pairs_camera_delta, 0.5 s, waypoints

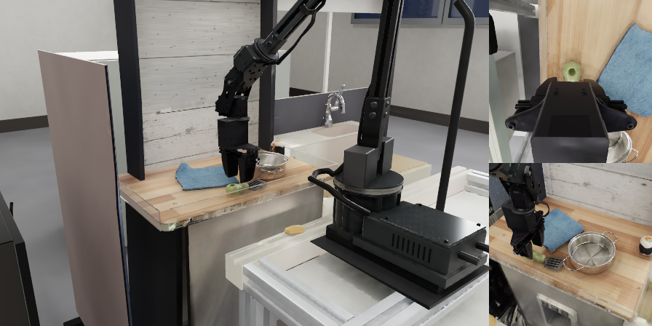R -9 16 740, 1 95 30, -66 -22 72, 34. Camera 290, 0 -95 -32

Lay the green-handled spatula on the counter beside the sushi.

position x=-5 y=+13 z=+2 rotation rx=+0.6 ry=+1.2 rz=+1.3 grip=+5
